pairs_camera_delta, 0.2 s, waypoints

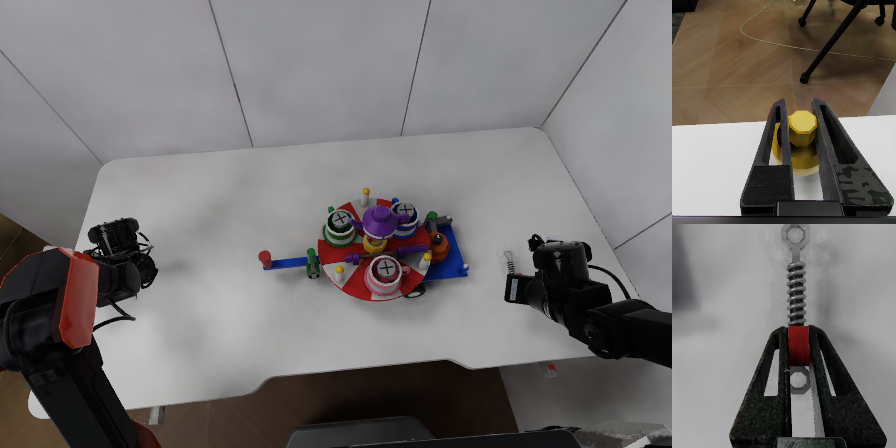R 359 111 677, 7 -9 99, 99 8 -6, 9. L -537 121 675, -96 19 19, -6 -85 53, 13. Camera 688, 0 -51 -86

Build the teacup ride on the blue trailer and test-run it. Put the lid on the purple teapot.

R: position x=-1 y=-11 z=-13 rotation rx=+1.3 ry=-0.3 rz=+0.1 grip=-9 | L: position x=+0 y=-11 z=-17 rotation rx=+1.4 ry=-0.2 rz=+0.1 grip=-13
